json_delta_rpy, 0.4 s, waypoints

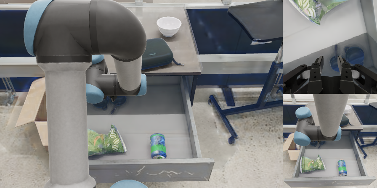R 612 94 -42, 25 -12 -96, 42 91 0, 32. Camera -283 -12 829, 72 -3 -69, -4 -100 0

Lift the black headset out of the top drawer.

{"arm": {"position": {"x": 67.5, "y": -4.4, "z": -85.3}, "rotation": {"roll": 0.2, "pitch": 0.1, "yaw": 1.9}}}
